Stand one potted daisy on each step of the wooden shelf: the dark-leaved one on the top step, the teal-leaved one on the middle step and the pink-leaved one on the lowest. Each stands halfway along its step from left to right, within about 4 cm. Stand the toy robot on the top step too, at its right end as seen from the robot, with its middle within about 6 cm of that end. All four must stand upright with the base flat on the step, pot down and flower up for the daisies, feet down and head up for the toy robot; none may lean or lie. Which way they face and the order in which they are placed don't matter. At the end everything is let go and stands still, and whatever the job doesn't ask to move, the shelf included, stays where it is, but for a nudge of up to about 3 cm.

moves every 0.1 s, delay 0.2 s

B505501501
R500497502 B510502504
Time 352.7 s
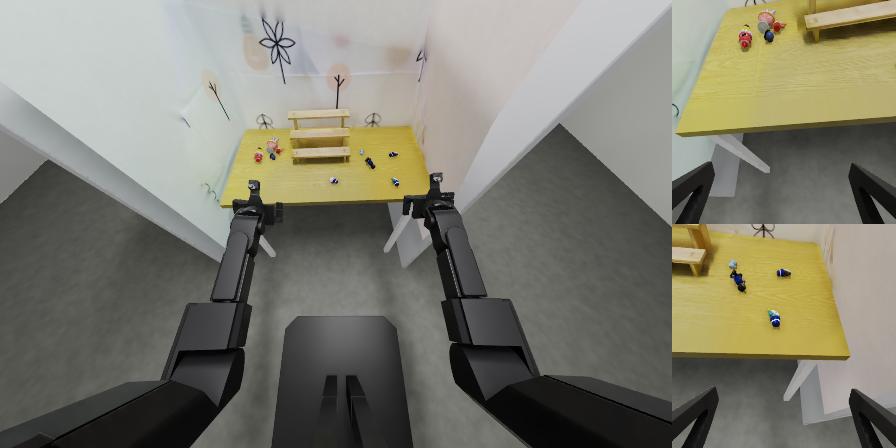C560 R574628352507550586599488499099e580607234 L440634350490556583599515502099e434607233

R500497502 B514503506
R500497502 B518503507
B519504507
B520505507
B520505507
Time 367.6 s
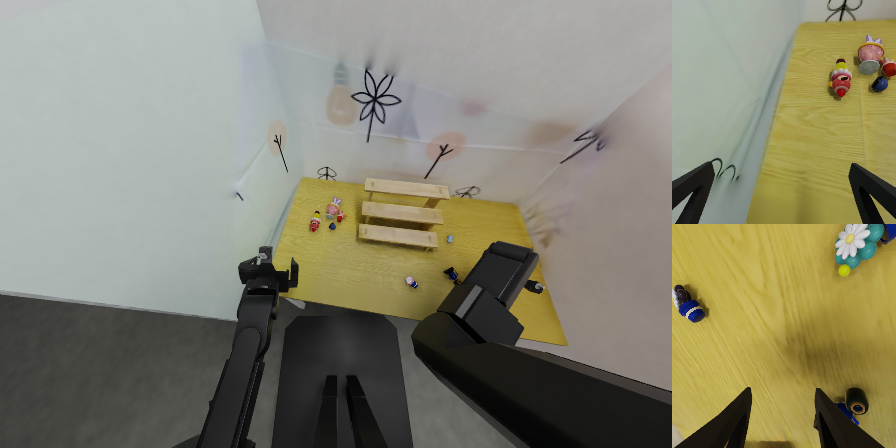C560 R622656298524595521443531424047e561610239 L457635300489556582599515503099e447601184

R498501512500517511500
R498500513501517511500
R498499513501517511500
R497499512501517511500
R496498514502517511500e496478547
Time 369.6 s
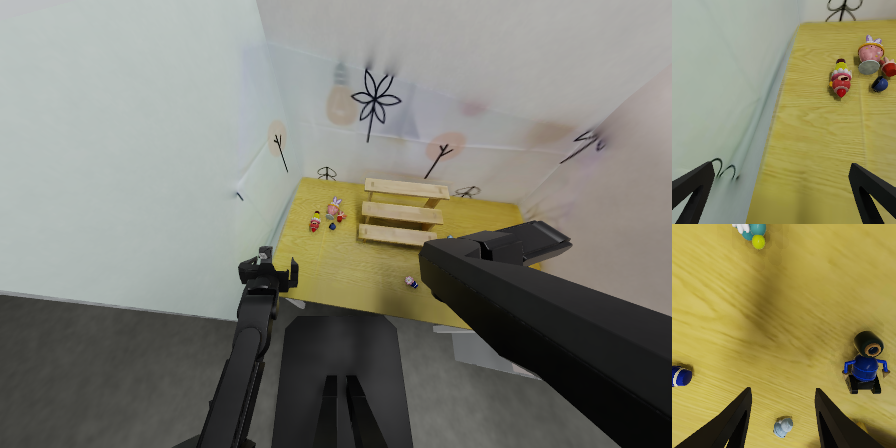C560 R623657301502599510406505467047e560598273 L457635300489556582599515503099e447601184

R479501485498495502500
R478505474495493500500
R470514466493493501500
R472517472494493501500e478509479
R478514480495494501500e481504489
R478513489498496503500
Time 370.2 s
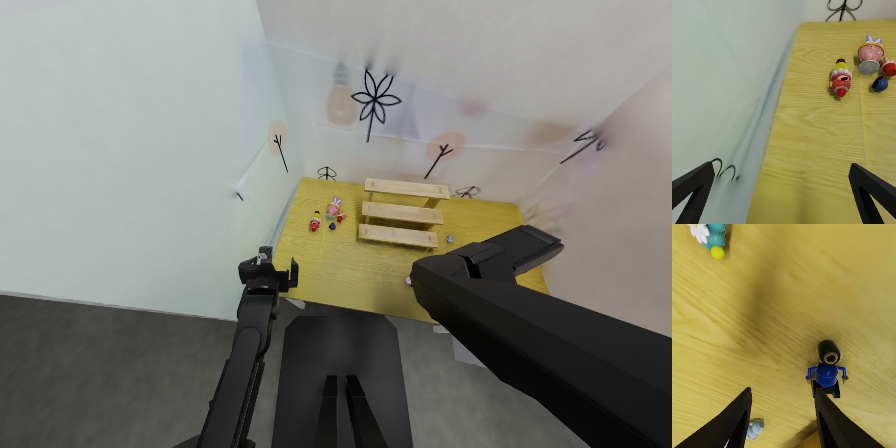C560 R616658295499600507409502460047e557603265 L457635300489556582599515503099e447601184

R484515489498498505500
R488519487497499507500
R493515489497499506500
R497512491497499505500e503498505
R502511488497500504500e504497507
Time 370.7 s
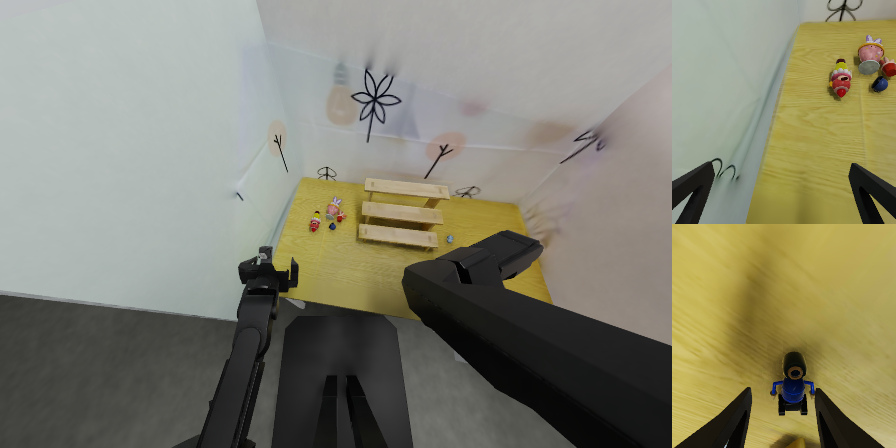C560 R608663293492600505411495455047e553603262 L457635300489556582599515503099e447601184

R495511497500502508500
R496508504501500504500
R500508500e497494511
R497506500e494493513
R493503502501502503500
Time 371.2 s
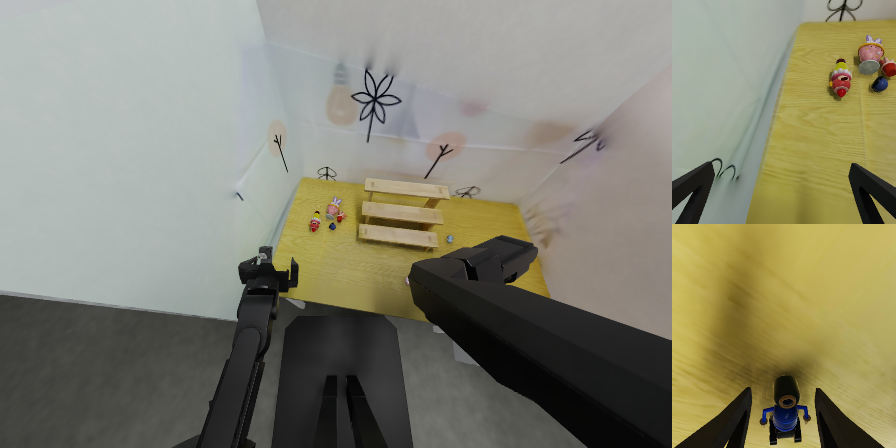C560 R609667290486599502412489454047e556603264 L457635300489556582599515503099e447601184

R493502501
R495502498
R496502498
R496502498
R497502499
R498501499
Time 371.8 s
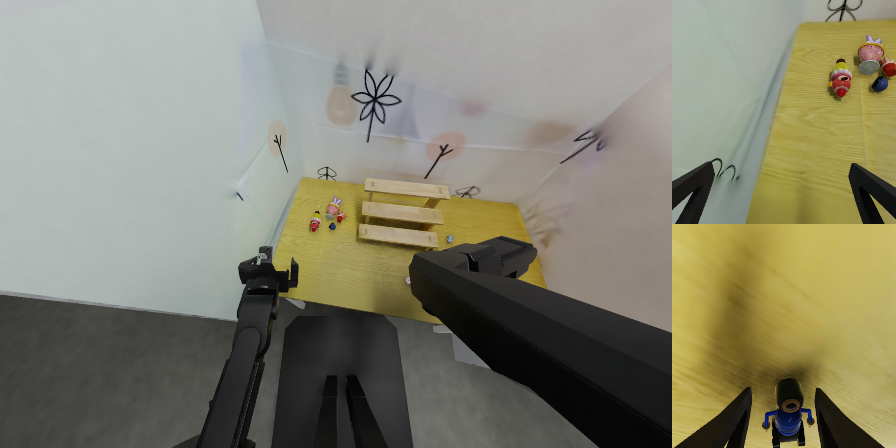C560 R609668290485599503411488455047e555601267 L457635300489556582599515503099e447601184

hold
hold
hold
R498502499500500500461
R496503499500500500461
R496502500500500500475
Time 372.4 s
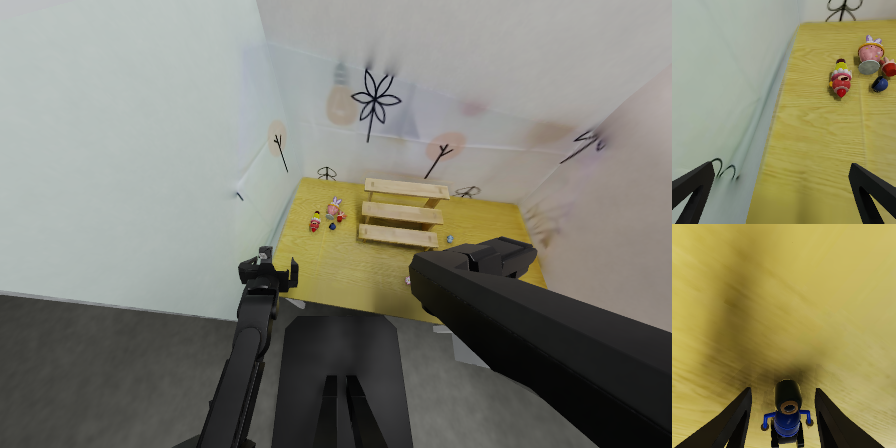C560 R608668290485599503411488455047e555601267 L457635300489556582599515503099e447601184

R496501501500500500489e495496506
R496501501500500500489e495497505
R493501502500500501489
R494494501
R494488501
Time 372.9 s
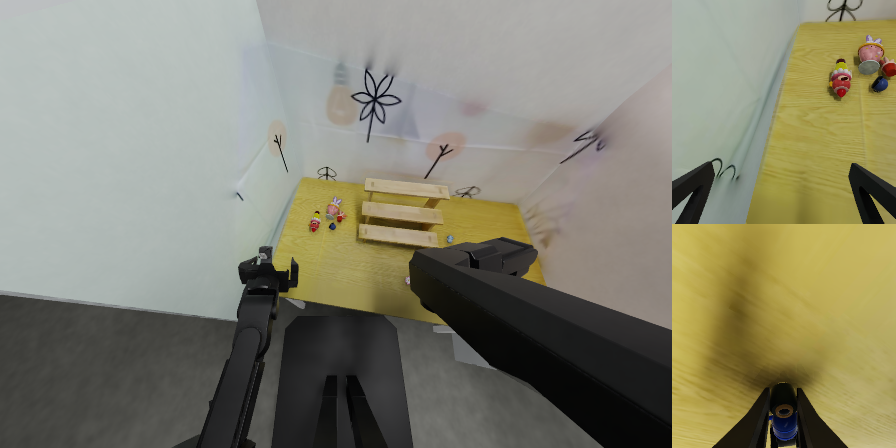C560 R609668290486599503411489456020e554601268 L457635300489556582599515503099e447601184

R508488505500490497490
R522490512502483494490e510499502
R526494509500480493490e512499502
R521494514503484497490
R526490518503482494490
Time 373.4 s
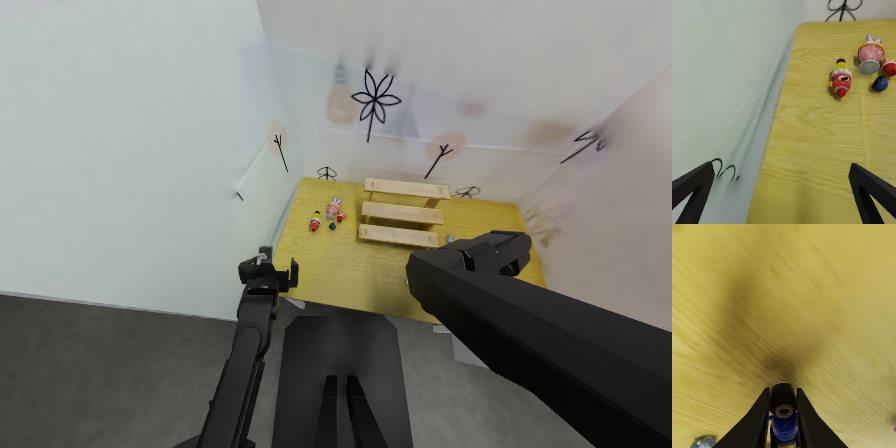C560 R610664294488599503419492441020e554601268 L457635300489556582599515503099e447601184

R528489514502482491490
R524490510503482491490
R522492507502482491490
R523491503502483490490
R524487506503484489490
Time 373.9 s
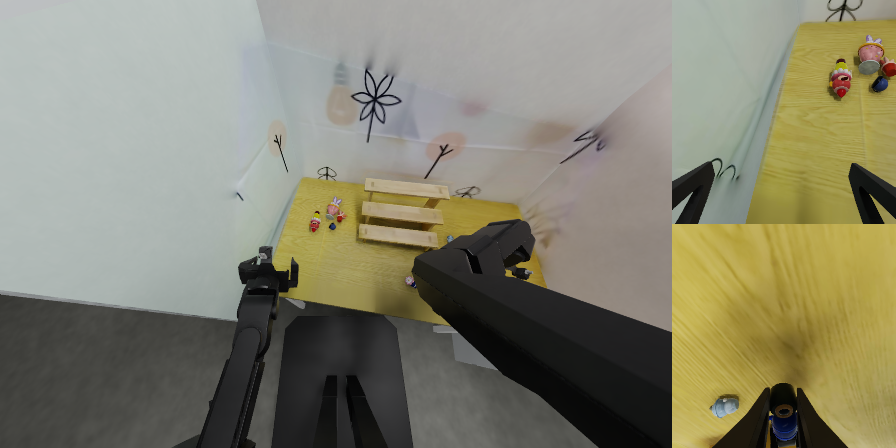C560 R618660306494599510442505418020e559601267 L457635300489556582599515503099e447601184

R524485505504485488490
R521485506505485489490
R519485505505485488490
R518484505505485487490
R514483506505486487490
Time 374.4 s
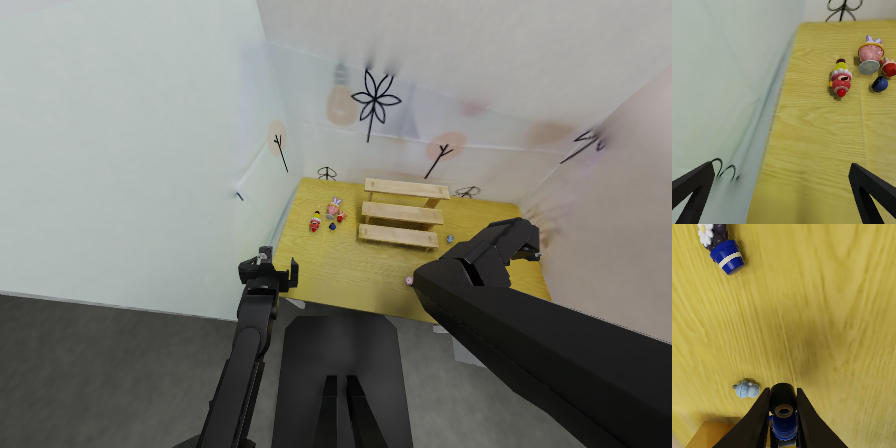C560 R624655313505598520472520406020e561604262 L457635300489556582599515503099e447601184

R511483506505486488490
R507484507506486488490e505508477
R506484506506486487490e506508475
R504484503505486485490
R503482506507487486490
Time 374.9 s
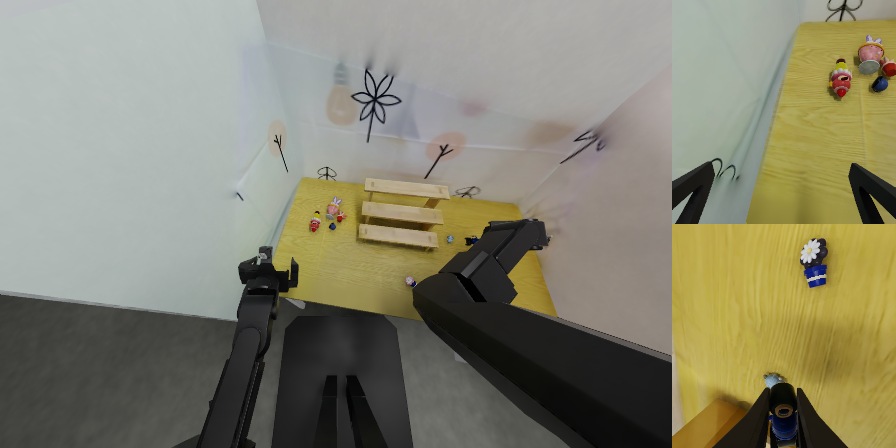C560 R628647321515592535502535406020e562606255 L457635300489556582599515503099e447601184

R500481507507487486490
R497482506506487486490
R493484506506487486490
R489485508506487486490e504505474
R486485507506488487490e505505473
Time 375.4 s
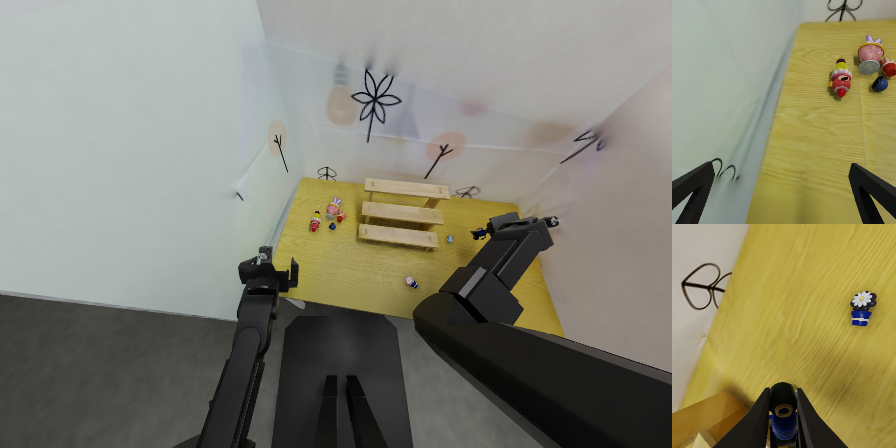C560 R629637326527581552534543416020e563609246 L457635300489556582599515503099e447601184

R487484506506487485490
R488482507507488485490
R486482508507489485490
R484483508507489485490
R481485508506489485490e510501478
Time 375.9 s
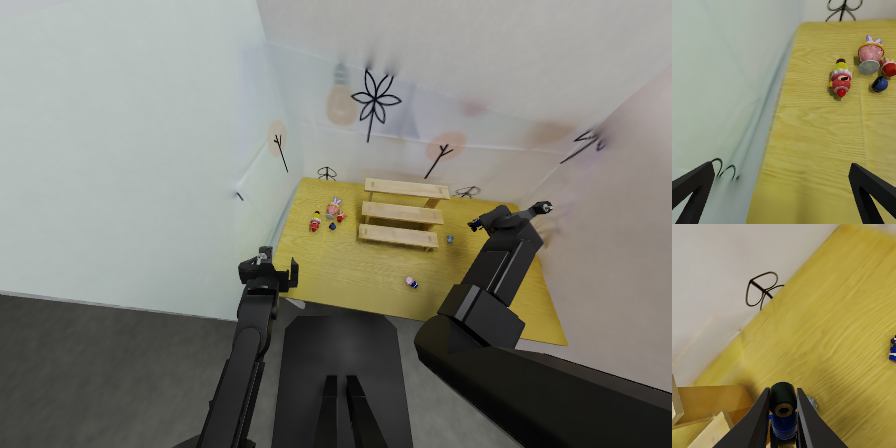C560 R623629333532565569561542432020e564611237 L457635300489556582599515503099e447601184

R478486508506489485490e511501479
R476486509506488484490
R482483510507490482490
R480483511507490482490
R475487512506491483490
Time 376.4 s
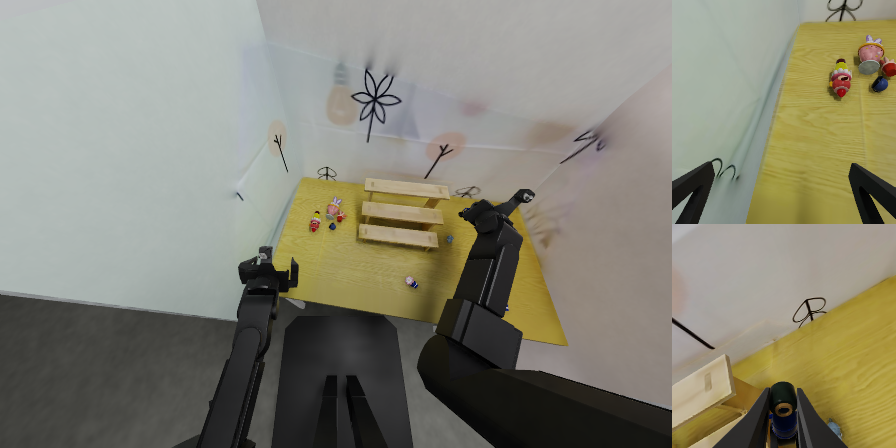C560 R612622339532548582579534449020e565611230 L457635300489556582599515503099e447601184

R475488512507492483490
R472491514507492485490e513499495
R475498512504493487490e514499497
R480503508502493488490
R486504506502496492490
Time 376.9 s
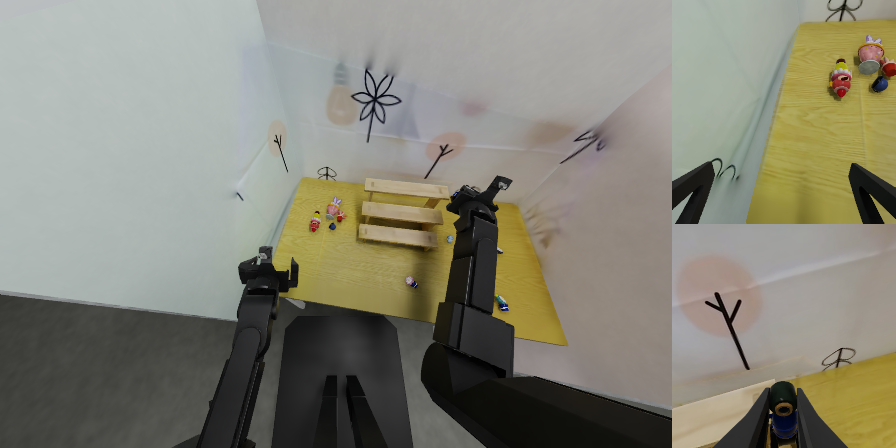C560 R601611348532522592592517464020e566611229 L457635300489556582599515503099e447601185

R488505506502497493490
R489504506502498494490
R491503505501498495490
R491502505501498496490e508499502
R491500505501498497490e509499503
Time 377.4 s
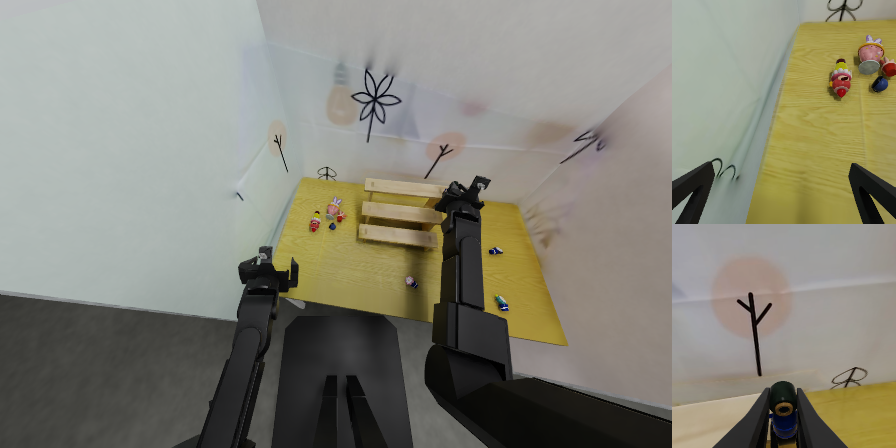C560 R593612352529511595596504471020e568611230 L457635300489556582599515503099e447601185

R491499506501497496490
R496498505502499495490
R496498505501499496490
R497497505
R499495504
